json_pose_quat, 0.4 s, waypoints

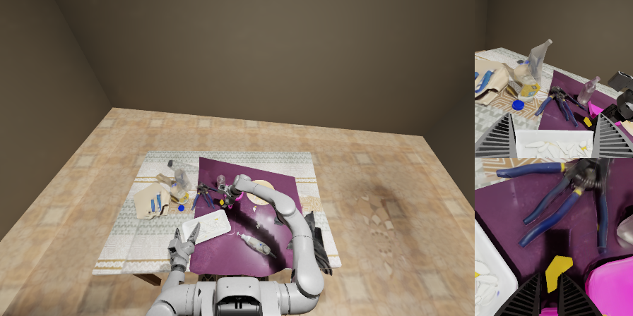R 579 69 19, 9 30 -95, 95 -32 -1, 26. L 357 260 183, 93 0 -36, 13 -94 32, 119. Camera -61 26 1289, 64 -3 -77, -1 -100 3
{"right": {"position": [0.579, 0.069, 0.019], "rotation": [0.095, -0.802, -0.576, -0.126], "gripper": 0.026}, "left": {"position": [0.357, 0.260, 0.183], "rotation": [0.096, 0.812, 0.143, 0.558], "gripper": 0.119}}

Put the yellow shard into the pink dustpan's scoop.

{"right": {"position": [0.580, 0.067, 0.018], "rotation": [0.092, -0.801, -0.578, -0.125], "gripper": 0.016}}
